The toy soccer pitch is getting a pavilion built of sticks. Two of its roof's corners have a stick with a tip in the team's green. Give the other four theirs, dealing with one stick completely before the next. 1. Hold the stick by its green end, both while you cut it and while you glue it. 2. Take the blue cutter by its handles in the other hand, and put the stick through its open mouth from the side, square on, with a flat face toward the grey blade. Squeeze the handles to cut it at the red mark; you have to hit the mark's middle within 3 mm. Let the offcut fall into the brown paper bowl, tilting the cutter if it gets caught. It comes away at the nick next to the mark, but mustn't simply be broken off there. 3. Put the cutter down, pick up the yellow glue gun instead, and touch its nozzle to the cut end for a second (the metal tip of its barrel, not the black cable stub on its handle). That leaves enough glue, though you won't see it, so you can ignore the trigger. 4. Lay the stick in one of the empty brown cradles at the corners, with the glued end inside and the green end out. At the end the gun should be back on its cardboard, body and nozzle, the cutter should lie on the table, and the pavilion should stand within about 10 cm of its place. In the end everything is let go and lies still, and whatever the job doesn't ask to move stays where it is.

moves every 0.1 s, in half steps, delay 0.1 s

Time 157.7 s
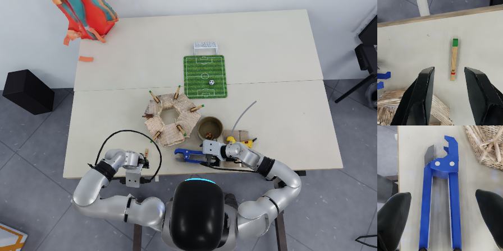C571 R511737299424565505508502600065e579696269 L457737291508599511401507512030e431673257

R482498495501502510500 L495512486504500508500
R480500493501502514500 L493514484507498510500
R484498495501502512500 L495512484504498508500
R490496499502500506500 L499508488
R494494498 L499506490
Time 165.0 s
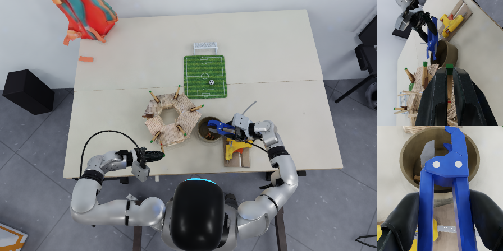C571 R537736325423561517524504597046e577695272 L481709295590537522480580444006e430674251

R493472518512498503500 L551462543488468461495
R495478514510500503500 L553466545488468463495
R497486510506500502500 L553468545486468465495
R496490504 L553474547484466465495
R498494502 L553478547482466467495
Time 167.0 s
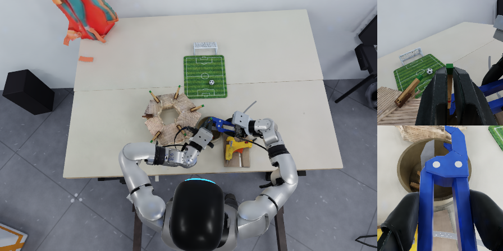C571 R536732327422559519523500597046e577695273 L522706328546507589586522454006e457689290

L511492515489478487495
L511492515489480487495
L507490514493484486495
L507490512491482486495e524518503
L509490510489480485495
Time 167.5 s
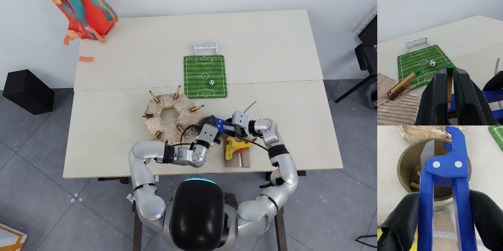C571 R536732327422559519523500597046e577695273 L524708331532513594593512466006e464692292

L508488508491482486495
L504484508493484488495
L502486506498490492495
L502484504500494494495
L502484502502498494495
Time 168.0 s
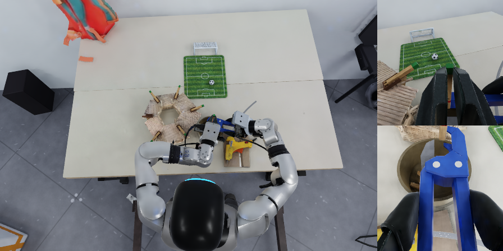C571 R536732327422559519523500597046e577695273 L525709332523519595597505475006e469695292

L504484502504500494495
L504484502504500494495
L504482502504500494495
L504484500
L504488500
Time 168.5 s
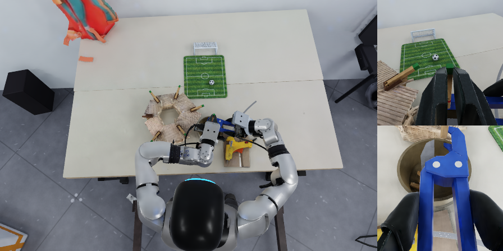C571 R536732327422559519523500597046e577695273 L525709332522518596597504477006e469695292

L504490500
L502494500
L502496498
hold
hold
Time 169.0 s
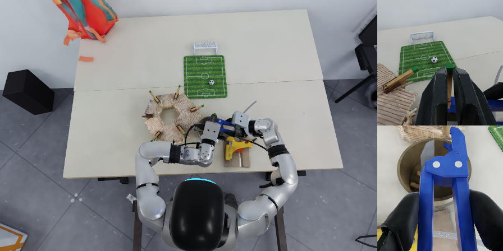C571 R536732327422559519523500597046e577695273 L525707332523517596597503476006e469695292

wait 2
L500512498
L500524496502498500495
L498536496
L494538500
L494528502
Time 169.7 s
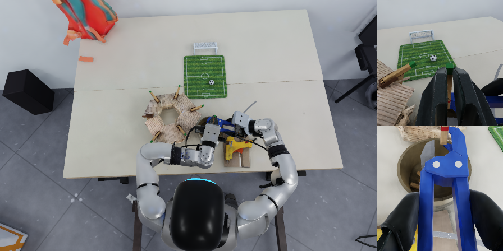C571 R536732327422559519523500597046e577695273 L525710331522516596597502477006e470697291

L498526500
L500526500
L498526500e499526490
L498520500e497524490
L498516500
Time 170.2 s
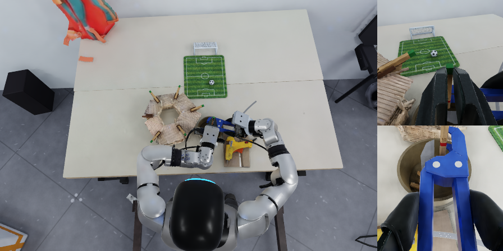C571 R536732327422559519523500597046e577695273 L525715331522516596597502477006e470700290

L498514502
L498518500
L498512500
L500510498
L500510498
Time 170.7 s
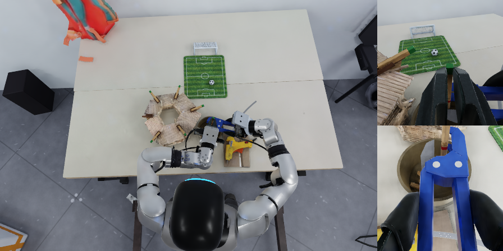C571 R536732327422559519523500597046e577695273 L525716332522515596597502478006e469703289

L498510498
L498510498
L500508498
L498504500
hold
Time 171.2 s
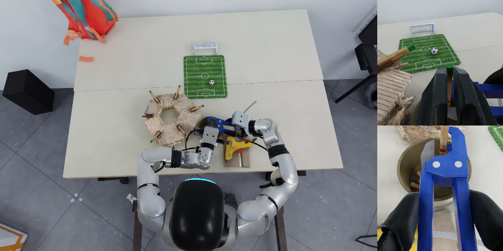C571 R536732327422559519523500597046e577695273 L525717331522516596597503478006e469703289

hold
hold
R500500500500500500460
R500500500500500500460
R500500500500500500468
R500500496500498502473
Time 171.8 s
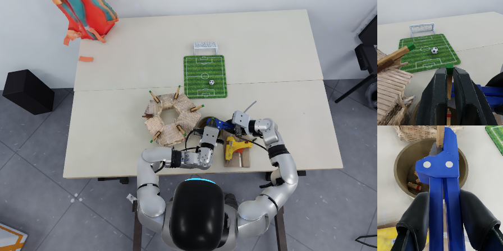C571 R536732328422559520525499597028e577695273 L525718332522516596597503477006e469703289

R500500496500498502473
R498500498500498502473
R498502498
R498504498
R498502498
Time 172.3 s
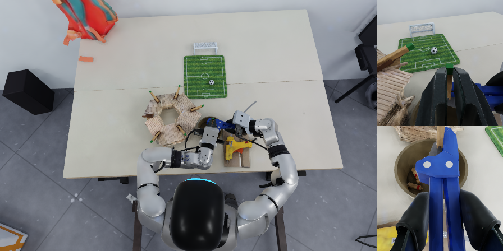C571 R536732328422559520524499597028e577695273 L525718331522516596597503477006e469703289

hold
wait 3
L500484500
L502468500
L502460498499498490495
L502460498499496478495
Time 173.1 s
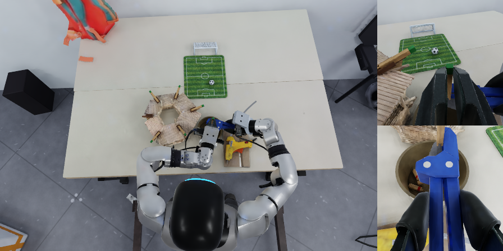C571 R536732328421558520523499597028e577695273 L525715331522516596597503477006e469702289

L498466496496496466495
R504500504 L496470494494496458495
R504500504 L494470492493496454495e489530485
R504500504 L493466490493496452495e493532482
R504500504 L491460490497496452495
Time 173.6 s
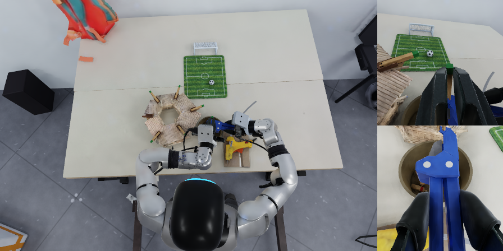C571 R535732327421558518522500598028e577695273 L523711330521516596596481482006e468703288

R504500502 L491458488497496452495
L489462487497496454495
L487464487495496454495
R491494479500496500490 L487464485495496454495e501530480
R479488457498492502490 L487466485495496452495e505534476
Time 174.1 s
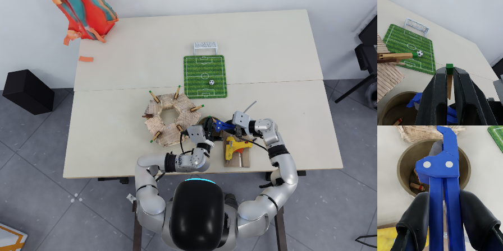C571 R536732327421559519523499597028e577695272 L520704328522514597584446488006e466709285

R464486436498486504490 L487466487498496458495
R454486429498484508490 L487466491500498462495
R454486429498484508490 L491472488498498468495
R448492433498486506490 L491476488498498468495
R444498435500488504490 L491478486498498470495e513526479
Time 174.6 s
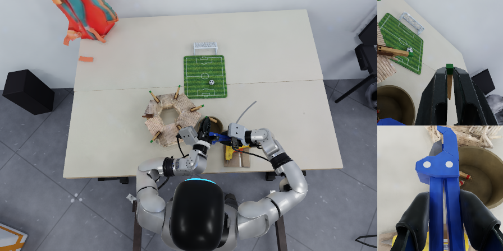C571 R531731315420558511515501599028e582693266 L518699326523511597567426493006e466713281

R442506433500488502490 L489480487496498470495e515528475
R461506454498492502490 L493482490501500480495
R454516467 L494480492501500480495
R444526473498498500490 L493482490499500476495
R430534464 L491480488496498470495
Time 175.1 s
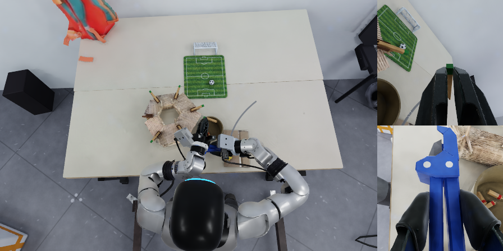C571 R519733303418557506508501600028e583694264 L516695324523510597551414497006e469718278

R456524475 L493486490499498480495e517518483
R459524484500498496490 L495488490499498482495e519520479
R457528488 L493486490499500482495
R455530489502498496490 L495484490499500482495
R471524492 L497488490499500486495
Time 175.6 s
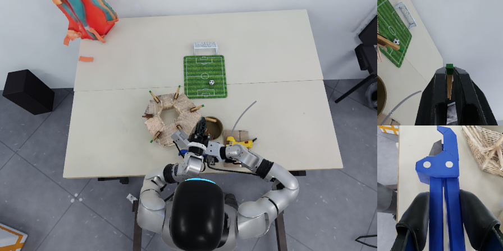C571 R508739299419558504507502600028e578700268 L514692323522508597536407500006e472721275

R482522495502500496490 L499494490499500486495
R486524497 L498494492499500486495e515514481
R488524497500500498490 L500494492499502488495e517516479
R490518497 L500492492500502492495
R492516496 L502494494
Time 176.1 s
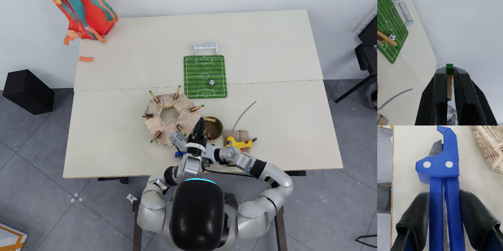C571 R504744299421561506508501600028e575703269 L512691322522508597525403502006e474722272

R494516496 L504498494
R496516494 L506500494
R496514492 L508502494e511508485
R494512492 L508502494e513510483
R494508492 L504498496
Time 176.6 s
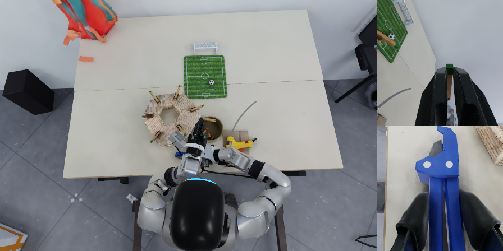C571 R505747299421562506509501600028e574705269 L512691322523508597524403502006e475723272

R494504492 L500496498
R494500492500498502540
R494500492500498502540
R494500492500498502540
R496500494500498502521
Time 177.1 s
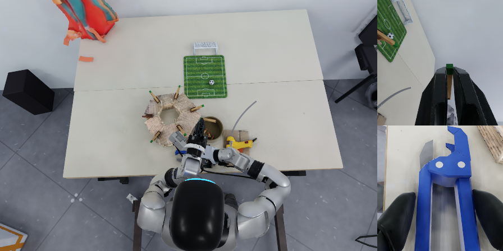C571 R504748299421561506508501600063e574705269 L513690321523507597525403501006e476724271

R498500496500500500508
hold
hold
hold
hold
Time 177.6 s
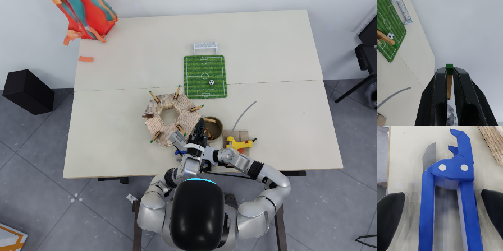C571 R504748298421561506508500600077e574705269 L512690321523507597525403501006e476724270

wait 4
R500484500
R500468500
R516452503502496498475
R533442508504492494475
R555452511503490486486
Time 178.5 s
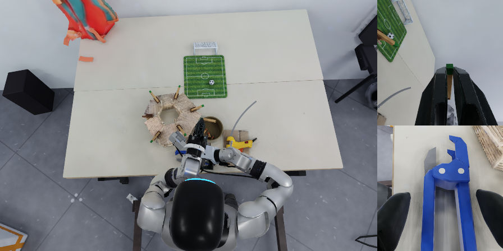C571 R506743298422563506507500600060e576702269 L512690321523507597524403502006e476724270

R563462512503490482500
R573470516503492480500
R547478513503494488500
R549482517503494486500
R562484524505494480500
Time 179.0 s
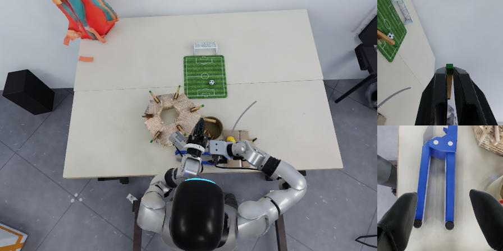C571 R519737300431572501500499600053e582692268 L512690321523507597524403502006e476724270

R580486531506496472500
R557492523503498480500
R557496523501498480500
R570498526503496476500
R584498533504496470500
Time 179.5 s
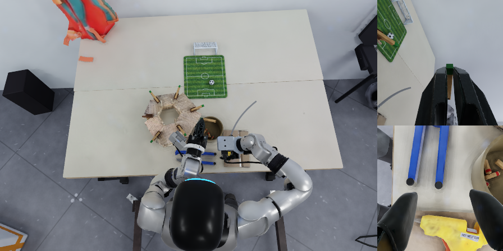C571 R532735303443582499495498600053e583686267 L512690321523507597524403502006e476724270

R586500533504496468500
R580500531502498470500
R572500526502498472500
R555500521503500480500
R547500519503500482500
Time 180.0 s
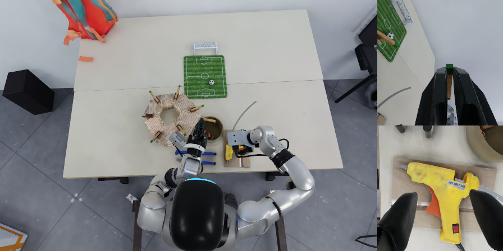C571 R546736308460592497490499600053e583683268 L512690321523507597524403502006e476724270

R541498520501500482500
R537496518503500482500
R531496514501498486500
R529496514501500488500
R527496516503500488500
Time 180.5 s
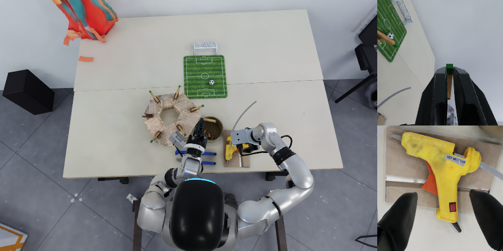C571 R554737310472596496488501599053e582682269 L512690321523507597524403502006e476724270

R519496511504500492500
R517496511501500490500
R519496513501500486500
R521496513501500486500
R517494511503502490500
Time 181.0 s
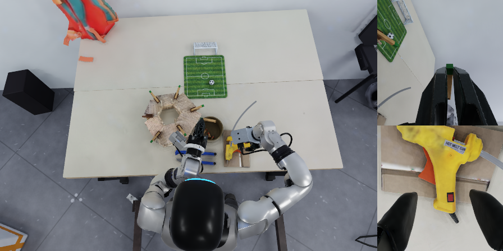C571 R557738311480598495485502599053e582682270 L512690321523507597524403502006e476724270

R511494509
R507492510
R507492510
R507492510
R506494506
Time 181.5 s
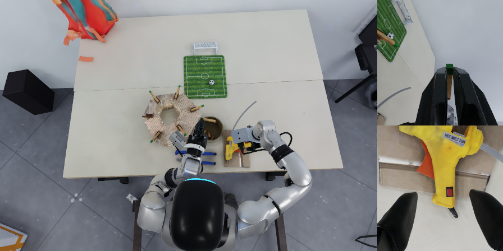C571 R558737311483598495486502599053e581682271 L512690321523507597524403502006e476724270

R504496504
R502498502
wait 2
R500514500500502500495
R500530500500502502495
R500544498
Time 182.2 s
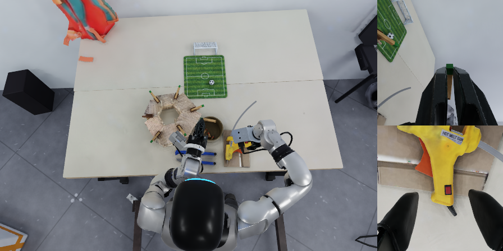C571 R558737312483599496486501599050e581682271 L512690321523507597524403502006e476724270

R500550496
R500546496
R502540496 Le509506487
R502532496 Le511508487
R502526496
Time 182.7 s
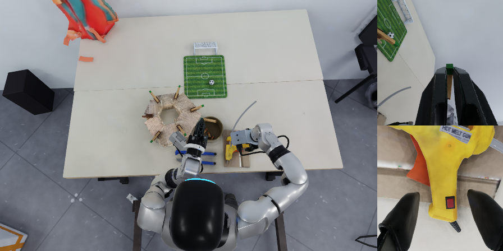C571 R558746312482598497487501599048e580686272 L513691321523508597524403502006e477724270

R500518494
R500512494
R500508494496500500466
R500508494496500500466
R500508494498500500480
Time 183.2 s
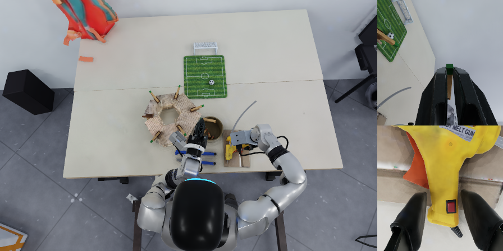C571 R559748312483598497487501599032e580687272 L513690321523507597525403502006e477725269

R500508494498500500485
R500506494498500500485
R500506496498502500485
R500490496 L504518502502500500495
R500472496 L506536504
R500462496498510500490 L512562503
R496452502500516504490 L516572501
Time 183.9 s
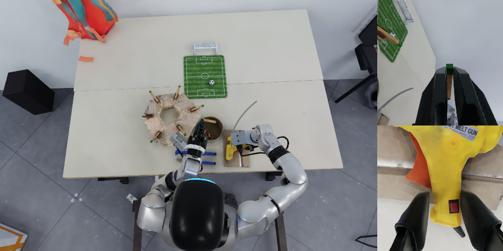C571 R559747311484599496489502599029e580687271 L513694322523507597525403501006e476726265

R494464506502512506490 L512550499
R494462508500522508490 L512548499
R493458510500532508490 L514556497
R493452512499542510490 L514564497
R493454512499544510490 L514554497
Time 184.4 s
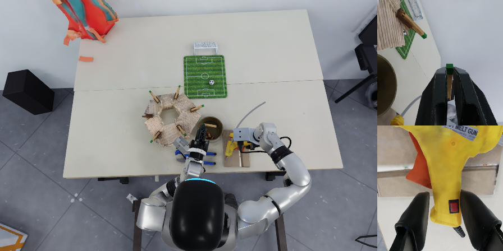C571 R559741311480598498507504600029e581684271 L515708322522506597526403500006e474729257

R493454512499546510490 L510532497
R493454512501546510490 L508518496
R493454514501546510490 L506506496
R493454514501544510490 L504506496
R493454514501544510490 L504506498
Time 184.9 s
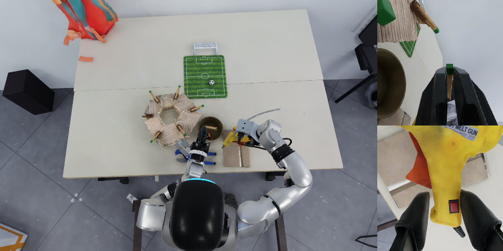C571 R559734313475597502541508591029e581681271 L516712322522505597526403500006e474730255

R491458513501540510490 L504506498
R491466511500528508490 L504506498
R491470511500522506490 L502504498
R493470510502522506490
R495468510502524506490
